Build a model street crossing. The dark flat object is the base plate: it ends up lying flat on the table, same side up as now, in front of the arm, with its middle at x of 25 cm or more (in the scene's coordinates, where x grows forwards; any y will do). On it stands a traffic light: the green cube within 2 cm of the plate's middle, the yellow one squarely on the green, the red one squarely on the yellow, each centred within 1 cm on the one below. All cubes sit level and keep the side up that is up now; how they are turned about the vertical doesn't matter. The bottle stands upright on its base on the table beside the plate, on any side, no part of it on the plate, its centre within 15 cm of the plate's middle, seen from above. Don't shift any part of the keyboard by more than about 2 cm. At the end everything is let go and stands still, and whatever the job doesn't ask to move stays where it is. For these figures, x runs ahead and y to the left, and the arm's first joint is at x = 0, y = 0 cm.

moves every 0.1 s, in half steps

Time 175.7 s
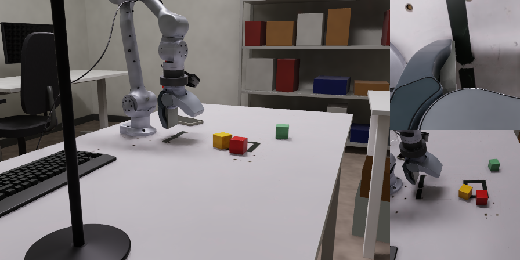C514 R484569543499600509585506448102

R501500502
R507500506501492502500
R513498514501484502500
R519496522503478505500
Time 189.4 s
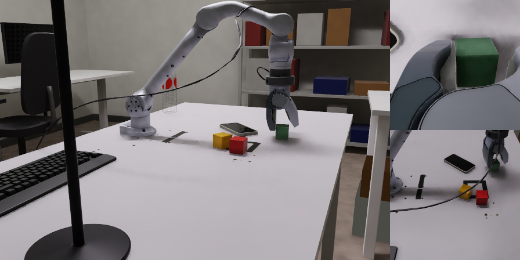C514 R567570537500600500596500473057

R500506500
R500506500
R498506499
R498506499
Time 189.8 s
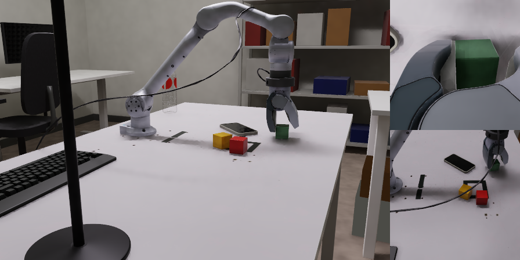C514 R567571537500600500596500473057

R500506500
R500506500
R500506500
R498506499
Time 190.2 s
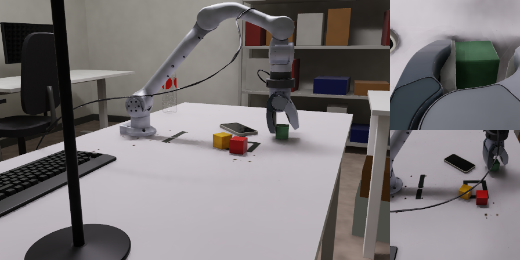C514 R567572537500600500596500473057

hold
hold
hold
hold
hold
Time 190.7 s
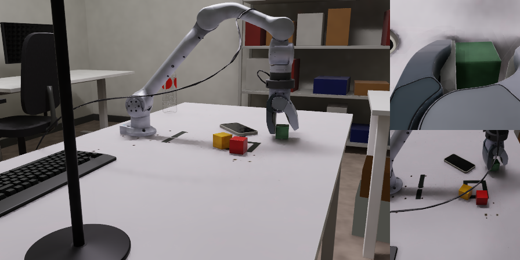C514 R567572537500600500596500473057

R500500500500500500460
R500500500500500500460
R500500500500500500460
R500500500500500500460
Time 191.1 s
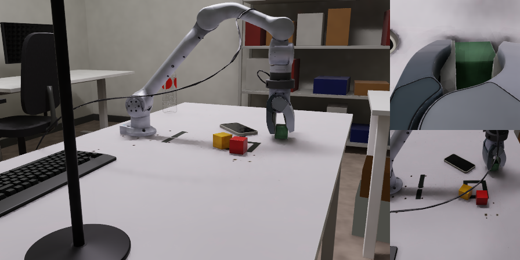C514 R567572537500600500596500473043

R500500500500500500460
R500500500500500500460
R500494500
R500488500
R495468509500508500490
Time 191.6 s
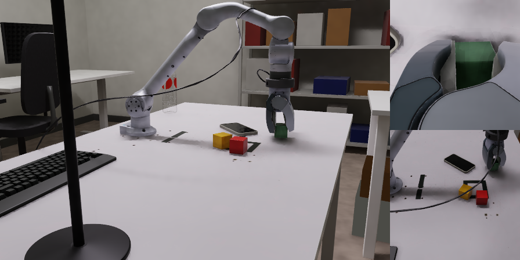C514 R567571537500600500596500473043

R488450520500516500490
R493464517501510498490
R500486506
hold
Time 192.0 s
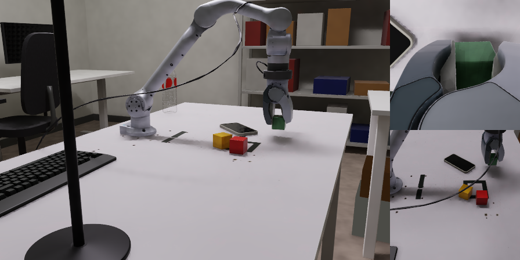C514 R565565540500600500594500467043

hold
R499498504
R493498510500508500490
R484498520500518500490
R477498531500524500490
R469498537500528500490
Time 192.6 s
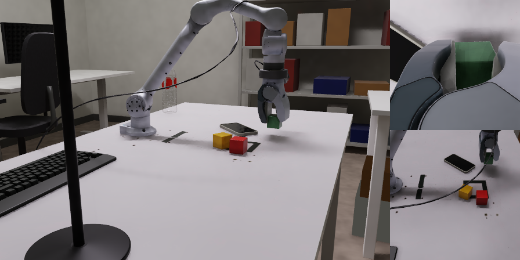C514 R562565544500600500588500453043

R461498543500532500490
R454498545500536500490
R450500546500538500490
R446502545500540500490
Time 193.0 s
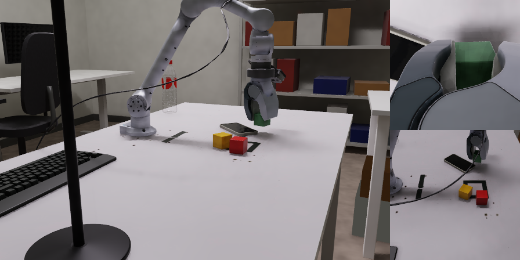C514 R552565552500600500571500429043

R442502544500540500490
R441504540500536500490
R445504535500532500490
R451504528499530502490
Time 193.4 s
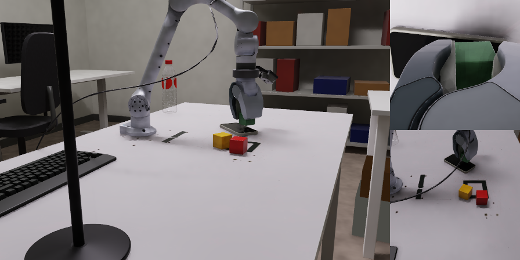C514 R541566559500600500549500413043

R459504522499526502490
R467504516500518500490
R478502511500510500490
R491500504
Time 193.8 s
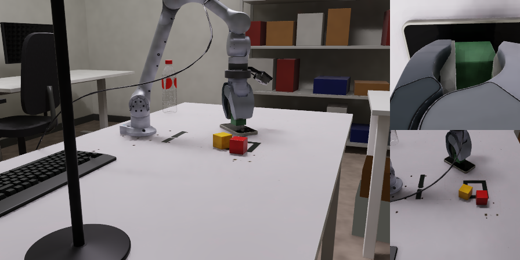C514 R536566562500600500538501407043

R499500502
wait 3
R499502502
R500504500
R500506500
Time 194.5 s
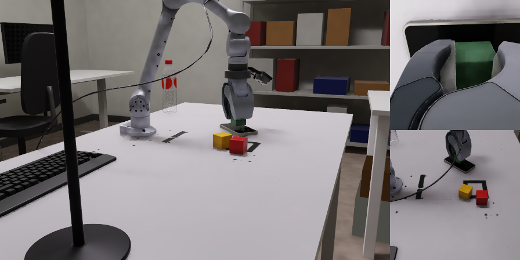C514 R536567562500600500538500407043

R500506500
R498506499
R498506499
R498506499
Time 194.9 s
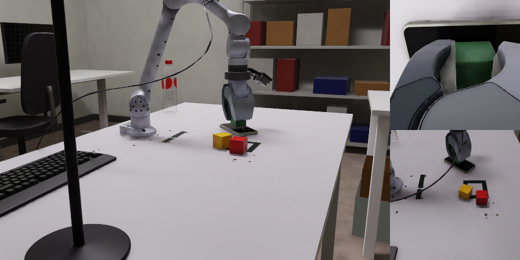C514 R536568562500600500538500407043

R500506500
R500506500
R498504499
hold
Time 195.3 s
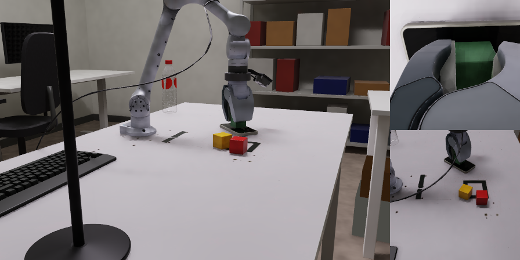C514 R536569562500600500538501407043

hold
hold
hold
R500500500498500499514
R500500500498500499514
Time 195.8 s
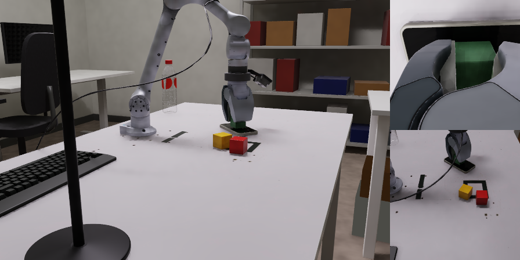C514 R536569562500600500538500407048

R500500500500498500513
hold
hold
hold
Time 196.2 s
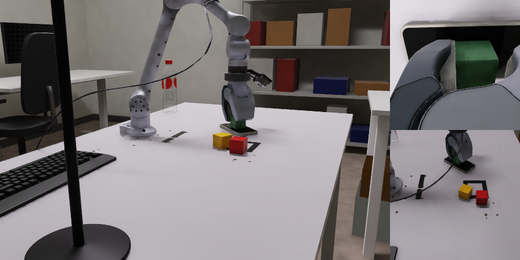C514 R536569562500600500538500408056

hold
R499492504
R498484508
R500456506
R501434502
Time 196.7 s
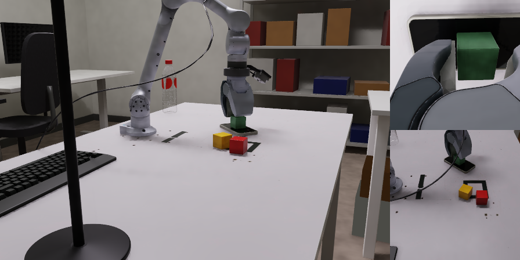C514 R535563563499600500539500408056

R506454502
R506486502
hold
hold
R501500490500510500500
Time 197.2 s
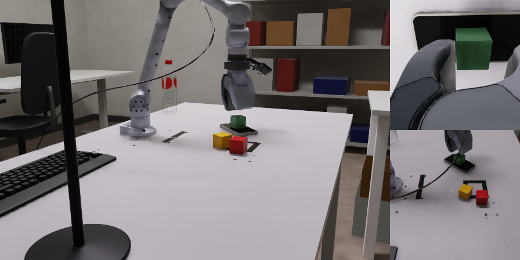C514 R535559563500600500537500407056

R502504457500532500500
R498508410500560500500
R490512373500582500500
R475514352500596500500
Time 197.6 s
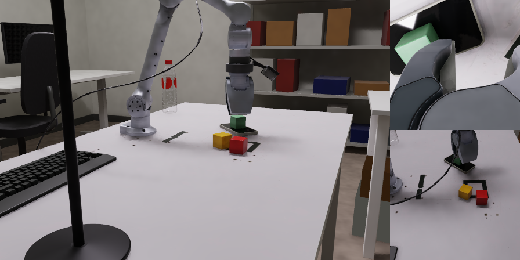C514 R534561544500600500492500400056

R460516346500604500500
R445516354500602500500
R440514373500590500500
R444510403500572500500
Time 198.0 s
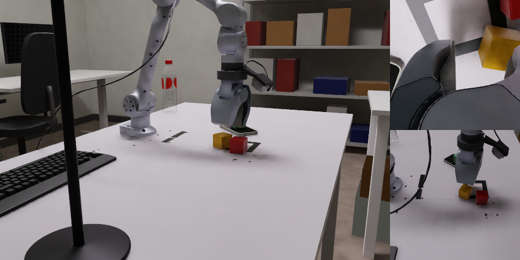C514 R524564517500600500431500427056

R462506442500544500500
R484502477502518501500
R497500495
hold
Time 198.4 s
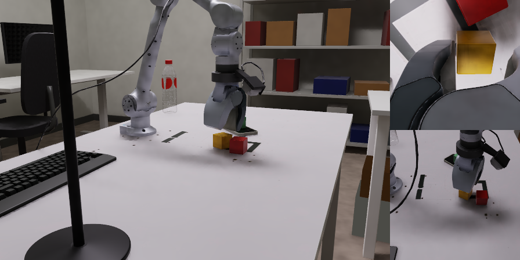C514 R521564512500600500422500437056

hold
hold
R497502503500502500500
R495506511500504500500
R495508511
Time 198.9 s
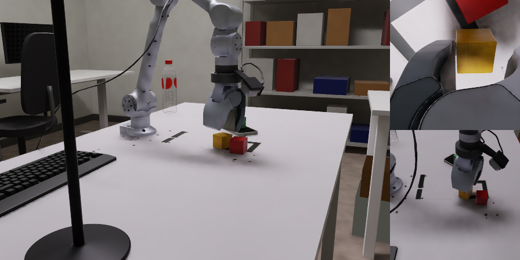C514 R520565513500600500421500439056

R498510508500502500500
R499512504
R497512503
R498512501
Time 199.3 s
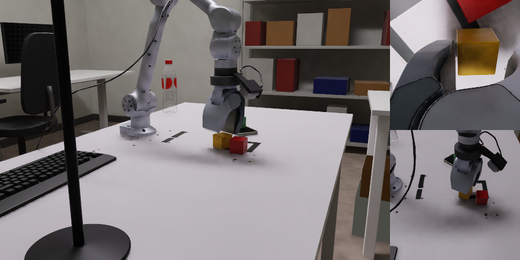C514 R520567513500600500420501440056

R498512501
R498510499
R498510499
R498510499
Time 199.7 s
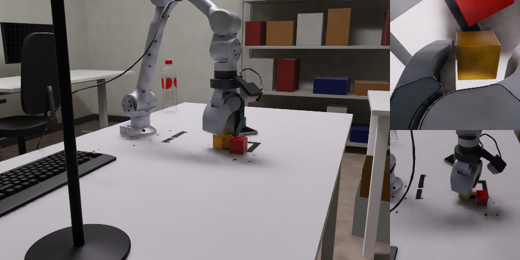C514 R520569513500600500420501440056

R498508501
R498506501
R500506500
R500506500
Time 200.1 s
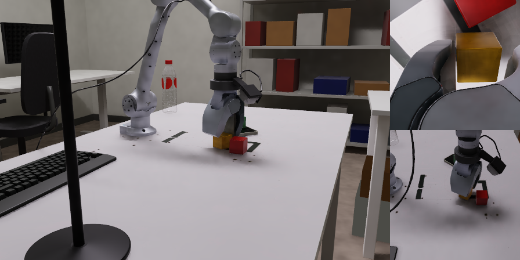C514 R520570513500600500420501440056

R498506499
R498506501
R498506501
R498508499
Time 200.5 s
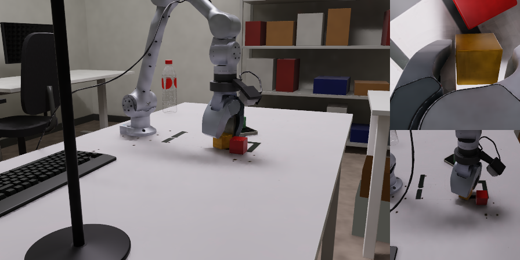C514 R519571513500600500420501440056

R498508499
R498506499
R499506502
R500506500
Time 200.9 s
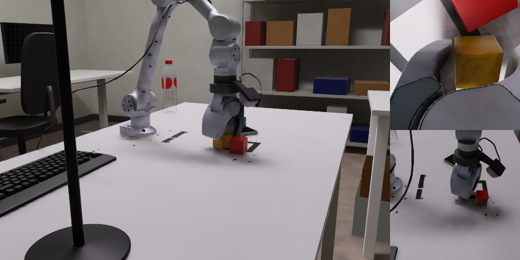C514 R519572513500600500420501440056

R498504501
hold
hold
hold
hold
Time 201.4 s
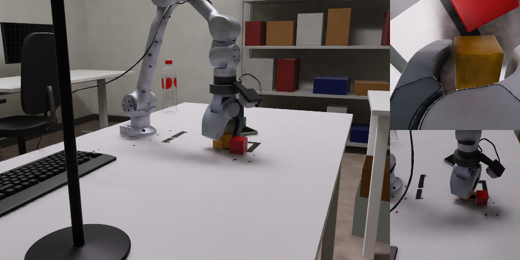C514 R519572513500600500420500440056

R500500500500500500460
R500500500500500500460
R500500500500500500460
R500500500500500500460
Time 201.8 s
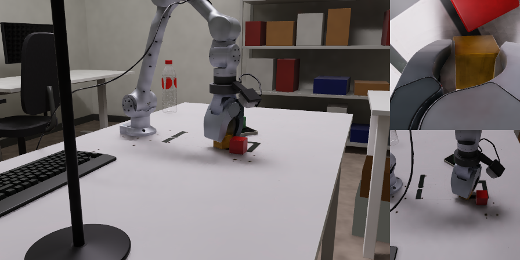C514 R519572513500600500420500440045

R500500500500500500460
R500494500
R500488500
R507444506498494499490
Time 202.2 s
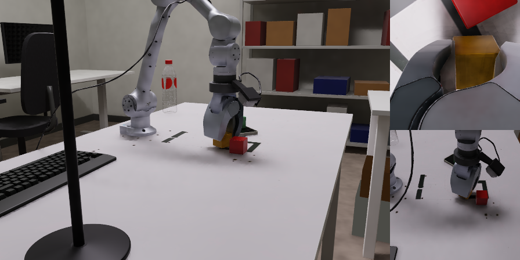C514 R519570514499600501420500439045

R511404511498488499490
R515432504497490497490
R509478498
hold
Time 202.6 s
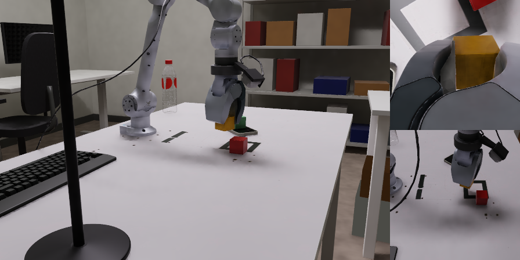C514 R520559515500600500423500436045

hold
R506498510499492502490
R521498535499470502490
R542496568500440500490
R551494601500418500490
